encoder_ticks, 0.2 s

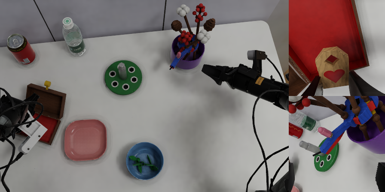R joints -21 106 -47 -85 -62 90, 400 -249 158, 61 70 -36, 25 -61 -76, 85. L joints -2 105 -54 26 35 107, 344 344 52, 19 24 -95, -77 63 0, 29. Camera 17 -1 1018, 35 -4 -94, -12 -99 0
1814,3259,1513,1084,1346,3069,85,2022,3241,1432,2348,2449,3260,29

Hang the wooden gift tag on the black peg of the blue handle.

1814,3259,1513,1084,1346,3069,85,2016,3225,1420,2338,2474,3269,24
